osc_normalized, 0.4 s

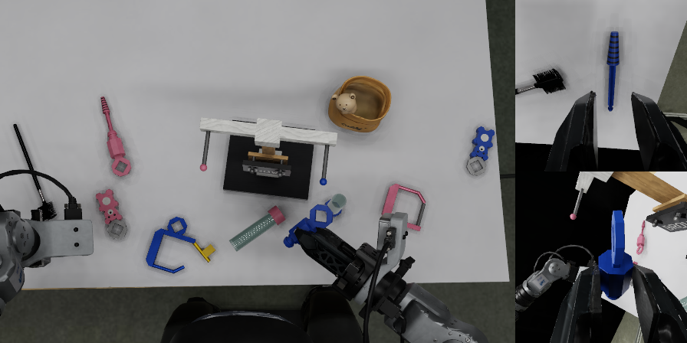R 186 -60 197, 62 78 -11, 29 -35 -89, 22. L 182 307 48, 0 0 -100, -100 -9 0, 25. Camera 109 0 1028, 18 0 -98, -1 -100 0

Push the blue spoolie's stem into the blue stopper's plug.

[0.000, 0.000, 0.000, 0.000, 0.000, 0.000, 1.00, 0.001, -0.001, -0.063, 0.000, 0.000, 0.000, 0.39]
